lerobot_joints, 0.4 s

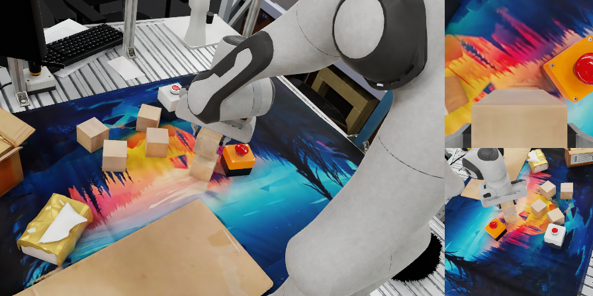R joints -7 7 -1 -145 1 152 87, 454 -65 126, -1 1 -100, -78 -63 0, 58. Camera -73 446 789, 50 -54 -68, -55 -80 23
{"j1.pos": -6.8, "j2.pos": 7.1, "j3.pos": -1.4, "j4.pos": -145.3, "j5.pos": 1.2, "j6.pos": 152.1, "j7.pos": 86.7, "grip.pos": 75}

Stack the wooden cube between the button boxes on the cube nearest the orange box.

{"j1.pos": -6.8, "j2.pos": 8.7, "j3.pos": -1.3, "j4.pos": -146.8, "j5.pos": 1.2, "j6.pos": 155.5, "j7.pos": 86.5, "grip.pos": 65}
